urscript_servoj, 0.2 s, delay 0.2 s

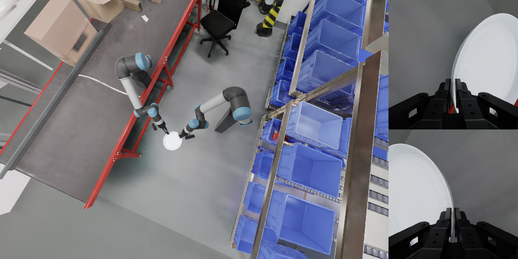R joints -143 -50 94 -170 -80 76, 511 13 241, 35 49 -80, -46 -66 -60, 4. L joints -238 -64 116 -173 -78 -96, 498 160 252, 44 -32 -84, 54 -65 53, 6. Camera 607 346 1514, -18 -7 -98, -38 93 0
servoj([-2.4896, -0.8675, 1.6439, -2.9691, -1.3928, 1.3215]) # right
rq_move(242) # right
servoj([-4.1468, -1.1241, 2.0226, -3.0135, -1.3678, -1.6813]) # left
rq_move(236) # left

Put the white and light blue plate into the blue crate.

servoj([-2.4954, -0.9161, 1.6799, -2.9562, -1.3894, 1.3168]) # right
rq_move(100) # right
servoj([-4.1445, -1.1252, 2.0244, -3.0144, -1.3684, -1.6800]) # left
rq_move(254) # left
